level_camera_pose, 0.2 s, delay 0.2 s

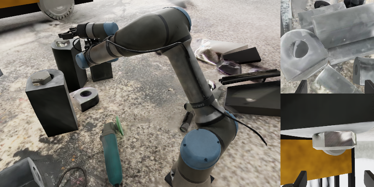R -413 357 970, -91 20 35, -36 0 -93, 87. L -673 298 24, -30 90 32, 71 -1 70, 88. Camera 713, 0 63 78, 100 0 0
R397589492409520535464500407087 L332575256470590532571499570088

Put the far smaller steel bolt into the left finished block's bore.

R398588492409521535464500407087
